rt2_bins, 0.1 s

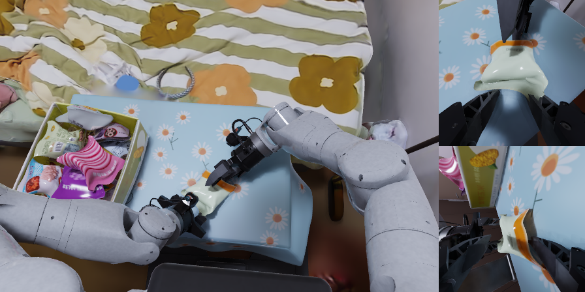R 291 40 44, -56 69 -46, 28 -36 -89, 78. L 220 97 15, 39 -27 -88, -56 -83 0, 45. Camera 91 15 881, 35 3 -94, 9 -100 0

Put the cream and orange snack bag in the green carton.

0 127 128 128 128 128 128 0 128 127 128 128 128 128 111
